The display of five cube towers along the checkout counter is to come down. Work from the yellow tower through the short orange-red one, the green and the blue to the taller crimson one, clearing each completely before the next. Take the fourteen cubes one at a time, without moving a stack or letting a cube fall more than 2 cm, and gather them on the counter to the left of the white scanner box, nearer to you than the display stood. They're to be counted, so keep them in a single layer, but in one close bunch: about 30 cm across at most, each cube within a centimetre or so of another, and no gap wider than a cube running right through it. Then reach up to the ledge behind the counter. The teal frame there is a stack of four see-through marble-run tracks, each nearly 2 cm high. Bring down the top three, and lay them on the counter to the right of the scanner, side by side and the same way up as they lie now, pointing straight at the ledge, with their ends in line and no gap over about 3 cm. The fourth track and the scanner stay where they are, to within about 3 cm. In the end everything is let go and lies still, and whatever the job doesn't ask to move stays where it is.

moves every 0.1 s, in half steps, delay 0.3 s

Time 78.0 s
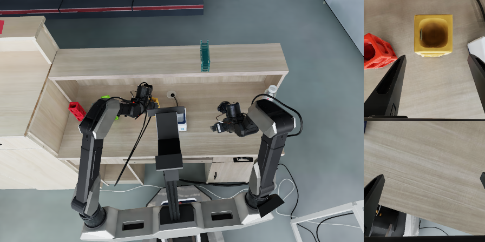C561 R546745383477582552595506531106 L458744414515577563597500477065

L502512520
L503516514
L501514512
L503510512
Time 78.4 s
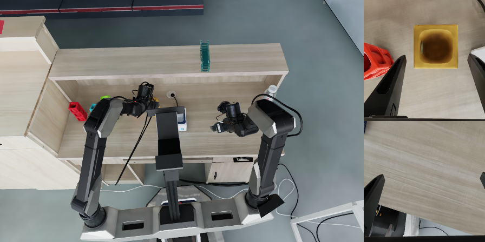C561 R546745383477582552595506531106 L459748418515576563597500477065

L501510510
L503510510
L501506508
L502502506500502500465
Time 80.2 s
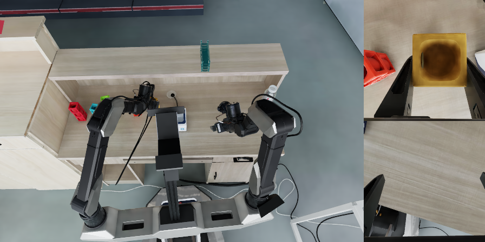C561 R546745383477582552595506531106 L458749421516577562597500476044

L440496467500492500490
L433500461498492502490
L429496464500492500490
L429496464500492500490
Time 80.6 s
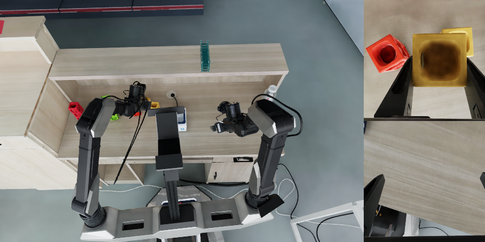C561 R546745383477582552595506531106 L448745416514576563598500479044

L429498462500492500490
L431498463500492500490
L431498465500492500490
L431498465500492500490
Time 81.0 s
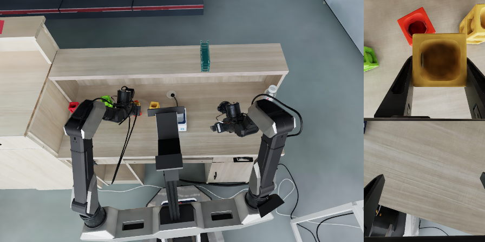C561 R546745383477582552595506531106 L435745409510576564599500485044

L428508470500492502490
L428518474500492502490
L430526476500492500490
L437540485498492500490
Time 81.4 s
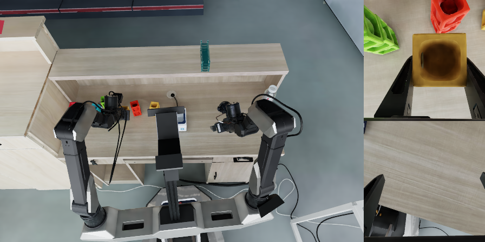C561 R546745383477582552595506531106 L422745403507576564599499490044

L440550495498492500490
L444560498498492500490
L450556496498492502490
L460552499
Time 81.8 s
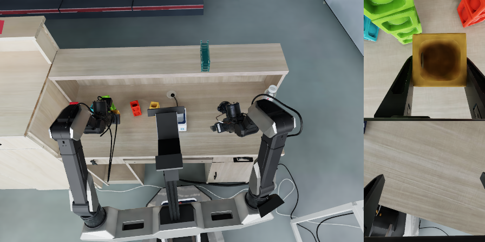C561 R546745383477582552595506531106 L409750400504576565600499494044

L466548501498496500490
L466546501
L478530500
L486526503
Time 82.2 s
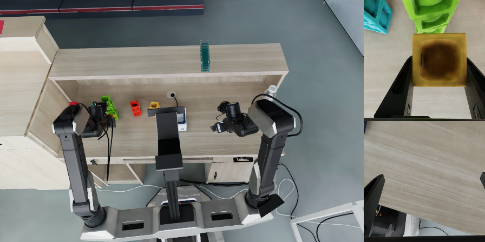C561 R546745383477582552595506531106 L400760400501576565600500499044

L492528503
L494530502
L496522498
L498516500
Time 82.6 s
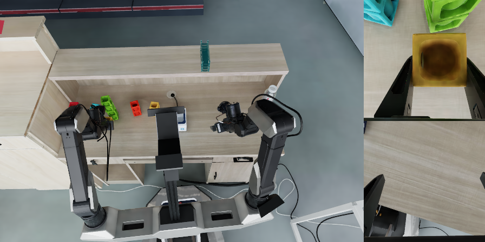C561 R546745383477582552595506531106 L396766400500577564600500500044

L496514502
L496516502
L496516502
L498516502
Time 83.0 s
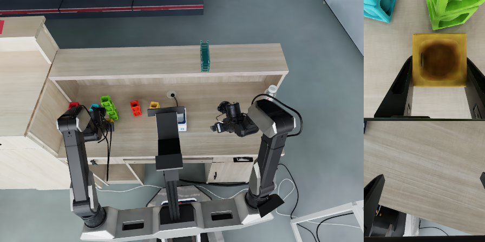C561 R546745383477582552595506531106 L395771400500577564600500500044

L496516502
L496512502
L498504502
hold
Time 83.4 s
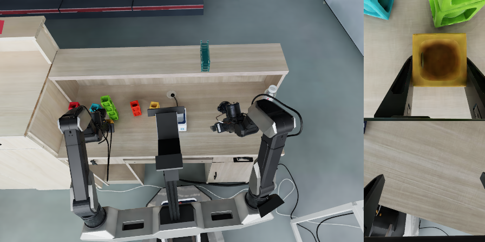C561 R546745383477582552595506531106 L395773400500577564600500500044

hold
hold
L500500500502500500514
L500500500502498500508
L500476496
